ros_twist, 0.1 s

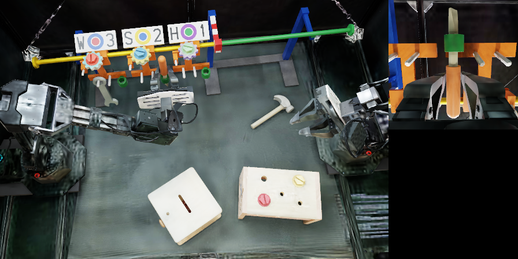R -20 -241 260, -8 77 -63, -43 -59 -68, 37. L 198 92 207, 97 6 -24, -6 100 1, 20. Camera -309 23 1003, 37 -1 -93, -6 -100 -2

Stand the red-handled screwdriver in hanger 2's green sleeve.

right_twist: {linear: {x: 0.000, y: 0.000, z: 0.000}, angular: {x: 0.00, y: 0.00, z: 0.00}}
right_gripper: {position: 0.037}
left_twist: {linear: {x: 0.005, y: 0.000, z: -0.023}, angular: {x: 0.00, y: 0.00, z: 0.00}}
left_gripper: {position: 0.000}
